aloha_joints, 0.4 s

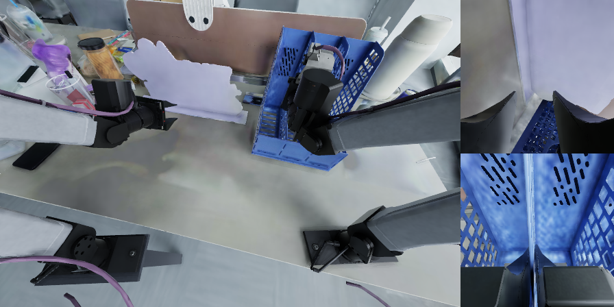R joints 27 90 35 51 42 5, 416 -222 163, 97 -25 -5, -25 -97 -5, 3. L joints -13 91 36 26 1 -90, 407 178 94, 85 -21 -48, 47 -11 88, 44. Camera -21 -3 459, 56 -3 -82, -3 -100 2
[-0.230, 1.586, 0.625, 0.455, 0.011, -1.566, 0.51, 0.471, 1.571, 0.613, 0.894, 0.727, 0.089, 0.03]

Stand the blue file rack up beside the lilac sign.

[-0.230, 1.586, 0.625, 0.455, 0.011, -1.566, 0.52, 0.472, 1.694, 0.564, 1.089, 0.715, 0.019, 0.00]
